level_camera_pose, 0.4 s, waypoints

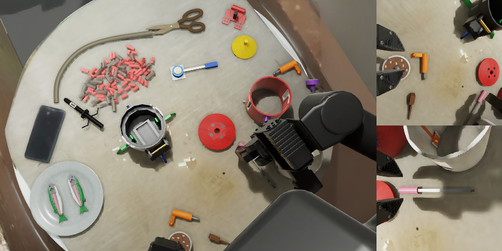R 143 953 158, -14 98 17, -78 0 -63, 37. L -41 911 -73, 14 87 47, 97 -1 -26, 33. Camera 1005, 0 98 22, 100 0 0
R536738290486598517422500437037 L490728232514587547597499474033

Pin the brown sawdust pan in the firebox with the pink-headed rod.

R536738290486597517422500437038 L493731225516587547595500468034
